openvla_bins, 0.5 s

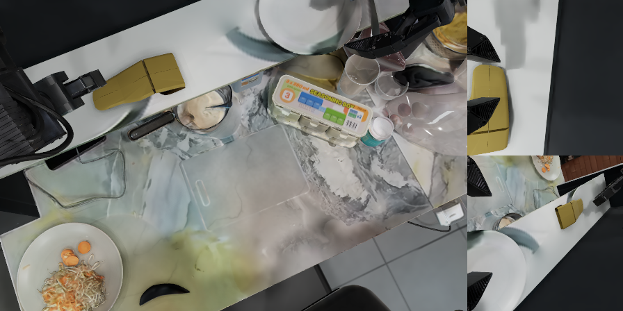R 183 -220 655, -77 10 64, 7 -97 24, 92. L -256 -117 676, 3 -32 95, 89 -42 -17, 46. Camera 1021, 0 -23 -97

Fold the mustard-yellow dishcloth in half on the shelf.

128 128 128 128 128 128 229 126 133 151 126 124 129 114
